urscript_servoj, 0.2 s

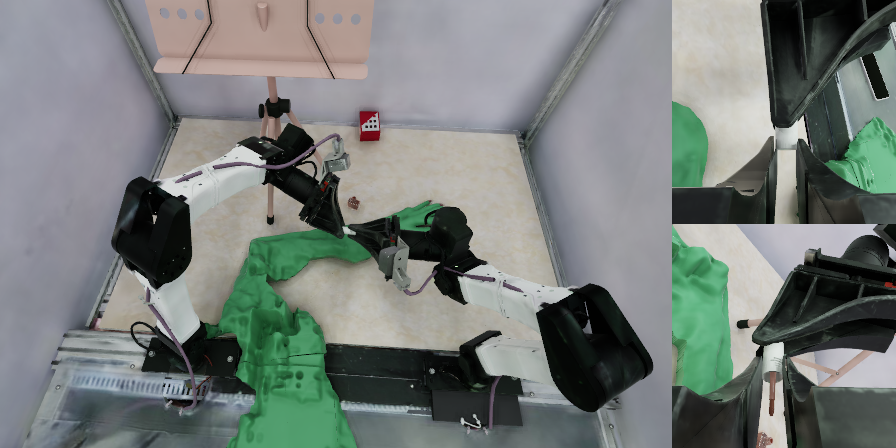R joints 29 70 23 44 -57 -60, 230 -35 200, 6 100 -4, 57 0 82, 15. L joints -30 104 83 -46 70 31, 241 -6 198, -36 -88 -30, -82 14 56, 14. Camera -157 -11 860, 52 2 -85, 6 -100 1
servoj([0.5089, 1.2293, 0.3982, 0.7652, -1.0034, -1.0512]) # right
rq_move(213) # right
servoj([-0.5149, 1.8169, 1.4488, -0.8116, 1.2283, 0.5460]) # left
rq_move(214) # left

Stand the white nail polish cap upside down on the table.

rq_move(233) # right
rq_move(229) # left
